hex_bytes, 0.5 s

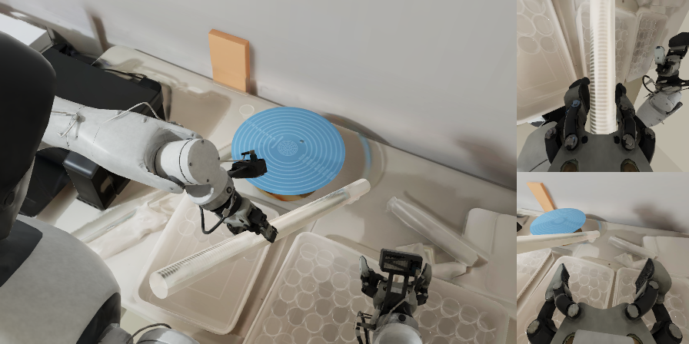R 270 890 432, 18 24 95, 98 0 -18, 120. L 7 862 476, 54 83 -10, 77 -54 -34, 40. Camera 1108, 0 81 59, 100 0 0

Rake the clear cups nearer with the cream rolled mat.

80080080080080080000083B572620815618A6AFFF
